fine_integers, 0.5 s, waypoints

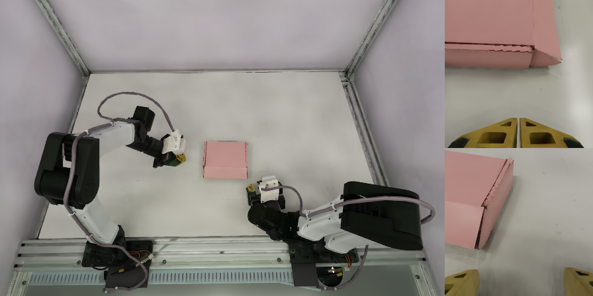R 201 -138 39, 91 13 -40, 16 -99 6, 56. L 288 126 58, -6 -73 -68, -100 4 5, 0. Camera -112 -5 852, 49 -1 -87, -2 -100 0
20054,-13782,3916,-25820,-2602,-16963,5595,28806,12562,5840,17006,-17319,6907,0

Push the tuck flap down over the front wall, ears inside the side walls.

20201,-13123,4784,-25358,-2222,-17013,5644,29054,12352,7718,16659,-17364,7568,0
